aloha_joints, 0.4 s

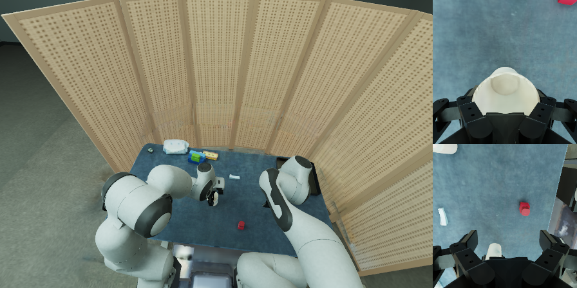R joints 0 -41 -10 -156 7 113 34, 318 -264 292, 0 24 -97, -100 0 0, 85. L joints -7 4 -25 -149 -14 156 23, 379 2 101, -1 -14 -99, -100 -4 2, 65. Camera -104 -22 1148, 66 2 -75, 7 -100 3
[-0.122, 0.070, -0.435, -2.605, -0.238, 2.723, 0.408, 0.77, -0.005, -0.717, -0.180, -2.731, 0.123, 1.980, 0.594, 1.00]

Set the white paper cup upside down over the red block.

[-0.163, -0.234, -0.402, -2.695, -0.761, 2.550, 0.833, 0.77, 0.005, -0.743, -0.358, -2.837, 0.233, 2.002, 0.414, 1.00]
